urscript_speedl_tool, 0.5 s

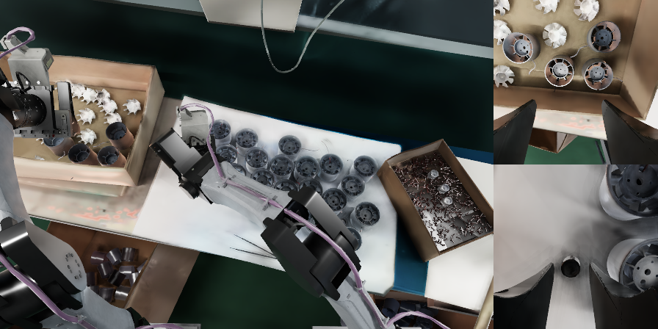R -114 796 357, -7 73 68, 99 0 10, 36. L -382 621 362, 1 82 57, 100 0 -1, 66. Camera 814, 0 91 41, 100 0 0

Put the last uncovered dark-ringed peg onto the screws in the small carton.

speedl(in_tool([0.050, -0.010, -0.038, 0.04, 0.07, 0.04]), a=5) # right
rq_move(255) # right
speedl(in_tool([0.000, 0.000, 0.000, 0.00, 0.00, 0.00]), a=5) # left
rq_move(61) # left
